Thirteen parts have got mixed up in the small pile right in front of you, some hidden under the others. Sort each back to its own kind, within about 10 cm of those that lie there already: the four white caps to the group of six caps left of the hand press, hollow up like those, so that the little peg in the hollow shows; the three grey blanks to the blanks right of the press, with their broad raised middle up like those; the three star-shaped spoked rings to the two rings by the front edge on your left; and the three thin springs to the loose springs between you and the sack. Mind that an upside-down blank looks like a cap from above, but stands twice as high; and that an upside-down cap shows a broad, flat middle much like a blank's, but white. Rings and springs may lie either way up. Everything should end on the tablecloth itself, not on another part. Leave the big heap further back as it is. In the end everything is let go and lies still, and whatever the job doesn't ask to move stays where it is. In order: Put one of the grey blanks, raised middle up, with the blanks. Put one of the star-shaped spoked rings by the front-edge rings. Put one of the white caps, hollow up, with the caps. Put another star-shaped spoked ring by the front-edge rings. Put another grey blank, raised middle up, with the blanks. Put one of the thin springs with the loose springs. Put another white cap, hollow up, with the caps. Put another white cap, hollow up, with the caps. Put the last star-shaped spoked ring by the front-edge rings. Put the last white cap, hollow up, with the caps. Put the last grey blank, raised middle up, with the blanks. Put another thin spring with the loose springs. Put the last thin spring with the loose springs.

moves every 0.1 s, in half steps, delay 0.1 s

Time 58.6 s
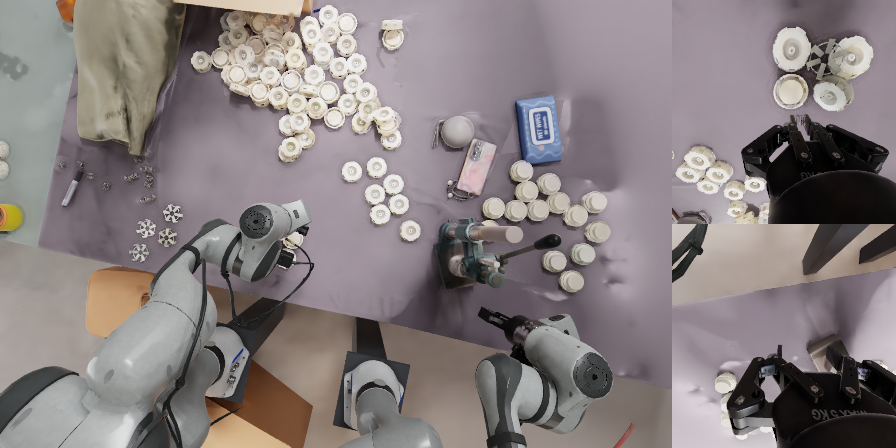C586 R591725188497600501406497534076e547601096 L451741252501600500407501537020e413596181

R400422501499490495500 L497450498
R398424516 L498486499
R395428524
R388444532
R383460533
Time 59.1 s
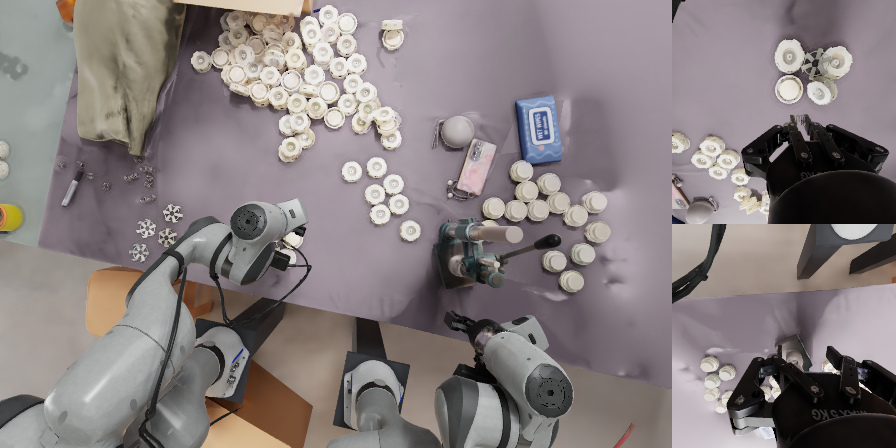C586 R565705193499600501404499530076e539606081 L451735251500600499407501537020e408592175

R375484535e503488518
R377494536e503478534
R377508536
R380518538
R381528537
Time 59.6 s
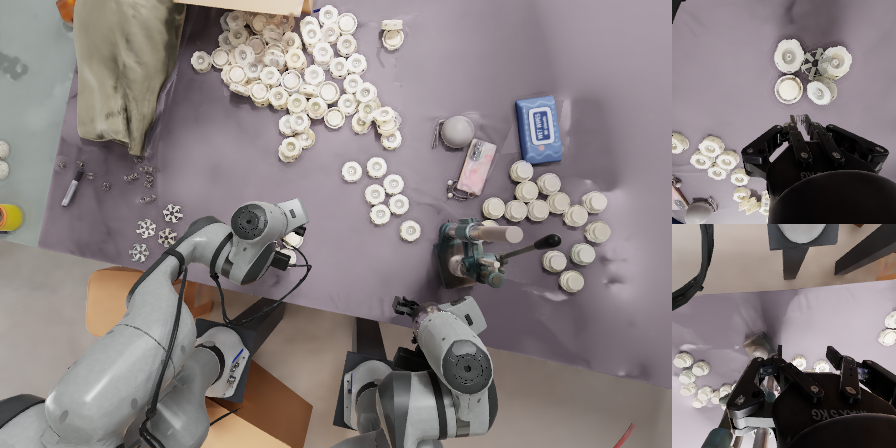C586 R536703202499600501404499529076e540603087 L451735251500600499407500537020e408592175

R385532537
R406532530
R422528526
R449520516
R462518510
